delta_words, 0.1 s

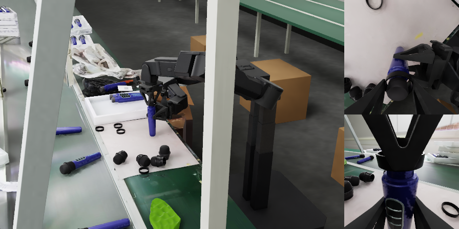R -97 888 1943, -65 -3 -76, -76 0 65, 36. L -98 817 1946, -1 100 0, 63 1 78, 41. Base. Camera 995, 0 41 91, 100 0 0

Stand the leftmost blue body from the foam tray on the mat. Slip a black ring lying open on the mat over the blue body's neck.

R right 0 tipaway 0 close 16 L down 6 tipaway 0 close 6 B500500500
